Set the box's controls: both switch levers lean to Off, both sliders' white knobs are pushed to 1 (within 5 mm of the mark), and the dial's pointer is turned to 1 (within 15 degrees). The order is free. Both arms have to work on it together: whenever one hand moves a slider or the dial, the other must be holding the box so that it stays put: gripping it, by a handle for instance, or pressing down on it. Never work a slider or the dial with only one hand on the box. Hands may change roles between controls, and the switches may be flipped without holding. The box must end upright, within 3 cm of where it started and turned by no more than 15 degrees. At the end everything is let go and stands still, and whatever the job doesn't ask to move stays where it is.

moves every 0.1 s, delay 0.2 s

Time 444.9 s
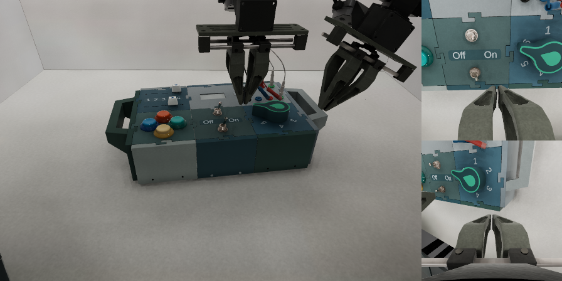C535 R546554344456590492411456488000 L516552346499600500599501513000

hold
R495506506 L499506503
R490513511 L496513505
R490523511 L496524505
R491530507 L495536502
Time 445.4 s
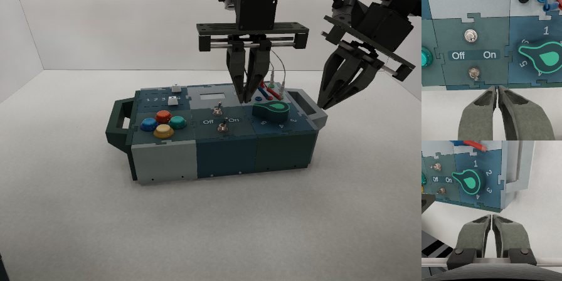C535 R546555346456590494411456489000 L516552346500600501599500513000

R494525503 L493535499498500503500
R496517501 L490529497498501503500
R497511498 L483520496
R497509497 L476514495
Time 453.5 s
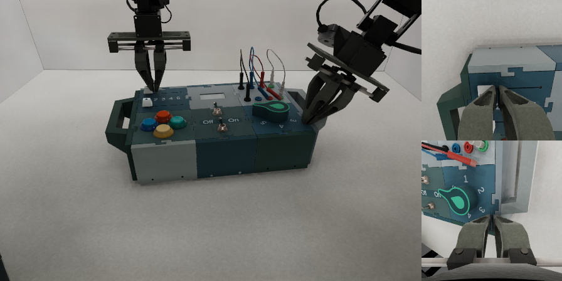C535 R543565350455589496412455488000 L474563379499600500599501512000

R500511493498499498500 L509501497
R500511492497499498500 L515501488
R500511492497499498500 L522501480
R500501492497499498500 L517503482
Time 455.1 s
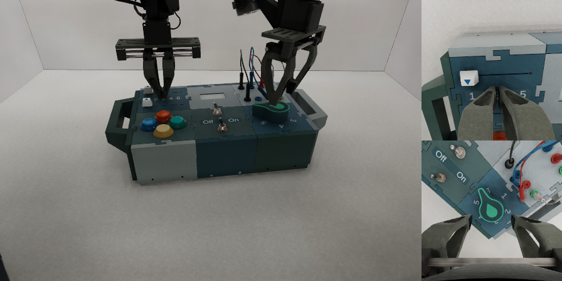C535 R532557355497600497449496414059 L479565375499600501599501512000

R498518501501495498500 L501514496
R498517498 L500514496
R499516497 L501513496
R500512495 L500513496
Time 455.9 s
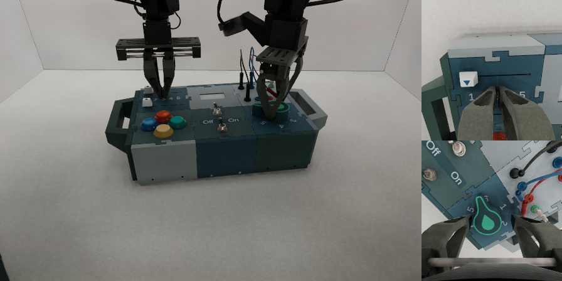C535 R531562356499600500454499411059 L479565375499600502599500512000

R500506495 L501514496
R500504496 L501513496
R499502497 L501513496
R500501498 L500514495
L500514495
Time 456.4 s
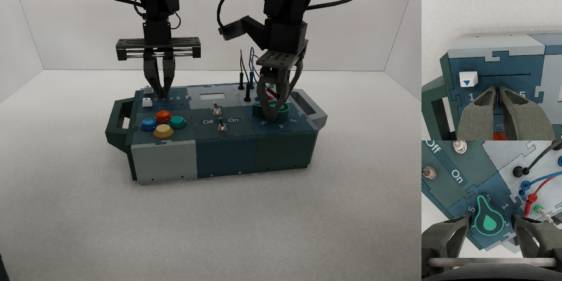C535 R531564355500600498455499411059 L479565375499600502599500512000

L501514495
L501514495
L501513496
R500500500500501500477 L501513496
R500500500500501500477 L501514496
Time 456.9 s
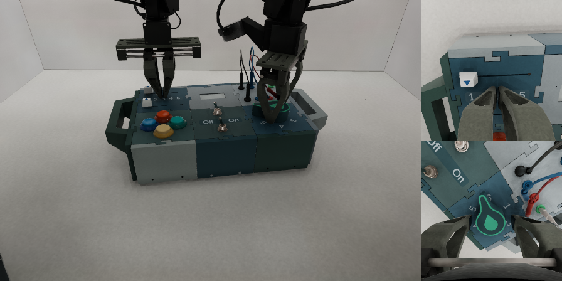C535 R531564355500600498455499411059 L479565375499600502599500512000

R500500500500501500486 L501514496
R500500501500501500494 L500513496
R500500501500509500494 L500514495
R500500501500518500494 L500514495
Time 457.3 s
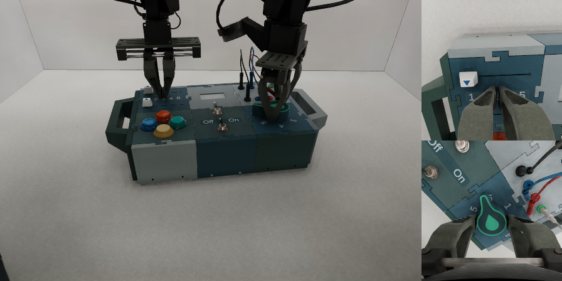C535 R531564355500600498453499412043 L479565375499600502599500512000

R500500501500531500504 L501513495
R500500501500540500500 L501513496
R501500501501546500500 L501514496
R501500501501549500500 L500513496
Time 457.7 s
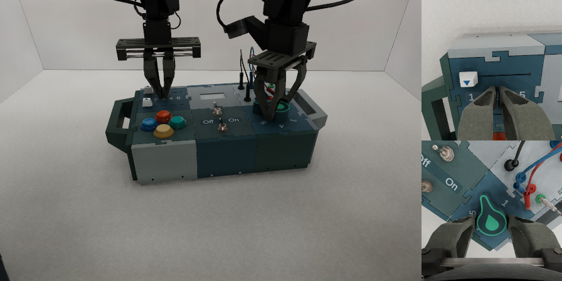C535 R531564355500600498426499433043 L479565375499600502599500512000

R501500501500548500500 L500513496
R501500501500546500500 L501513495
R501499502501537500500 L501514495
R500500501501529500500 L501513496
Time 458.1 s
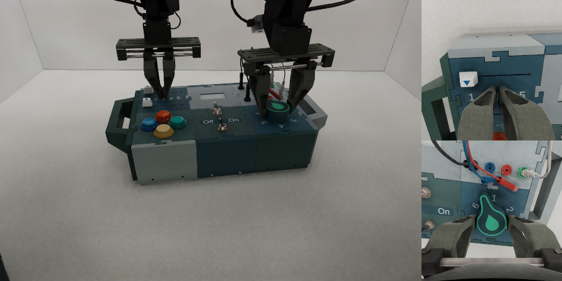C535 R531564355500600499401499488043 L479565375499600502599500512000

R500500501500516500500 L500514495
R500499501500506500500 L501513496
L501514496
L501513496
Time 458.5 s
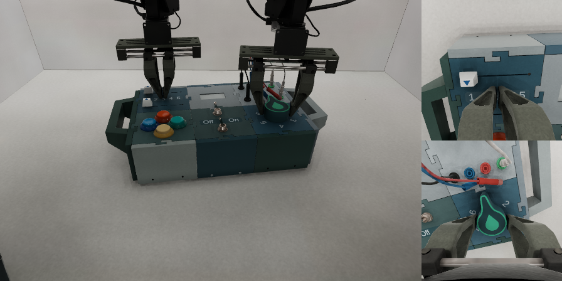C535 R531564355499600499401500513043 L479565375499600502599500512000

L501514495
L500514495
L500513496
L500513496
R500500501500501500518 L500513496
R500499501501501500518 L501514496
R500494501501500500512 L500513495
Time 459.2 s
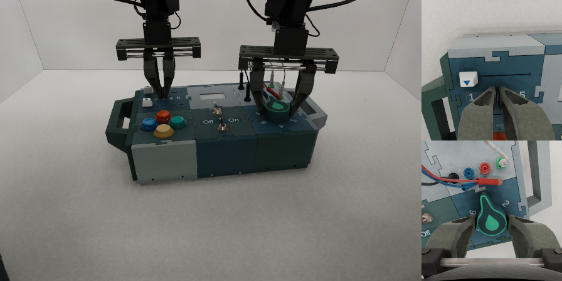C535 R531564355500600498401500514048 L479565375499600502599500512000

R500488502 L500512495
R500474501 L501497496
R499460502 L501481496
R498452499502500501509 L501463494499499500540
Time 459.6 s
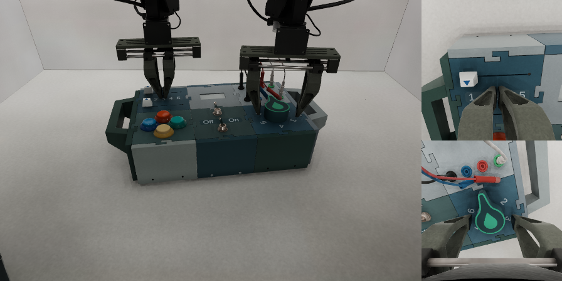C535 R532562354501600497401501515060 L479565374499600501599501512000

R497451496502499502509 L504448495501499499540
R498459492502499501505 L506451491501500499540
R498467491 L507459487500500499538
R498480494 L508477490500500500525
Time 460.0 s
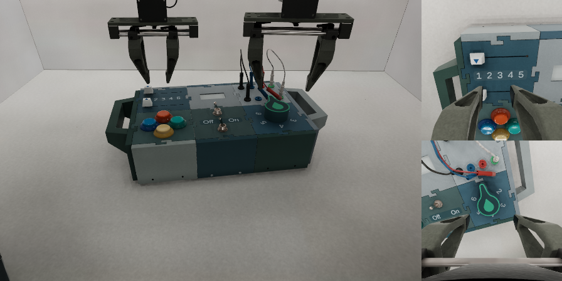C535 R532548353500600497401501515068 L477551372498600500599502513043

R498489498 L507489495500500500511
R498494500 L505498498
R499495501 L505500499
R499495501 L504500500
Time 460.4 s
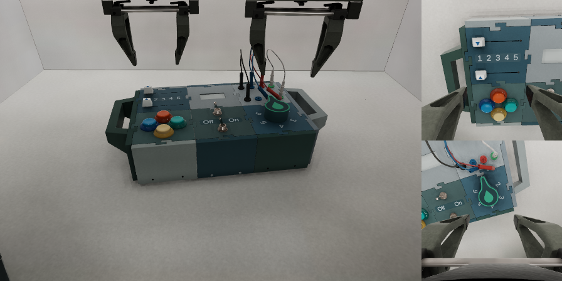C535 R532544351500600498401500514068 L478545369499600500599502513068

R498496500 L504500500
R499497500 L504499500
R499498500 L503499501
L502499501
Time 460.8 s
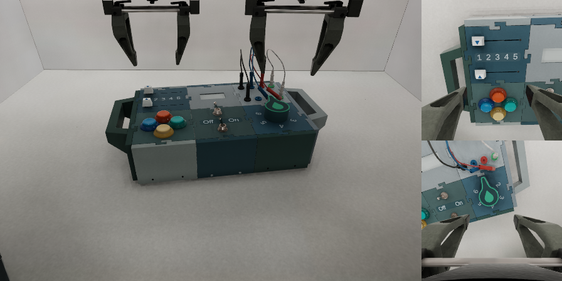C535 R531543351500600499401500514068 L479545369499600500599502513068

hold
hold
hold
L500502500
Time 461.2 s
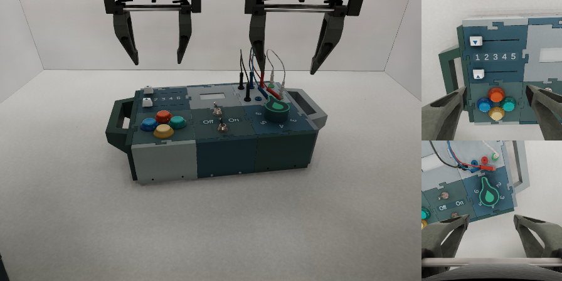C535 R531542351500600499401500514068 L479545369499600500599501513068

hold
L499502499
hold
hold
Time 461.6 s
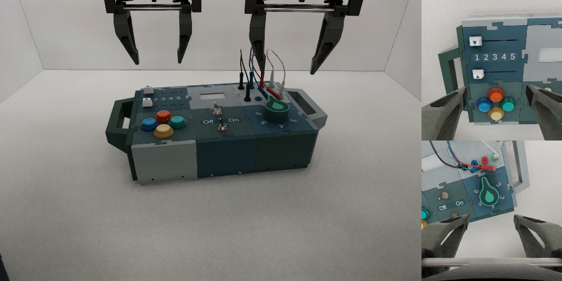C535 R531542351500600499401500514068 L479544369499600500599501513068

L499502499
hold
hold
hold
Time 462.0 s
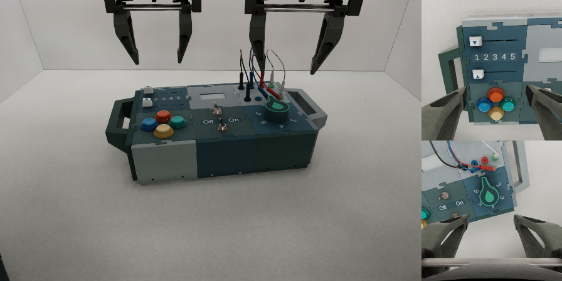C535 R531542351500600499401500514068 L479544369499600500599501513068

hold
hold
hold
hold
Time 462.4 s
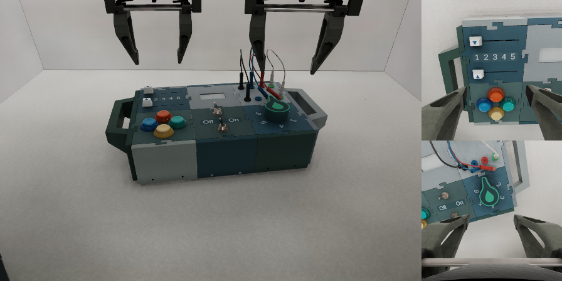C535 R531542351500600499401500514068 L479545369499600500599501513068

done
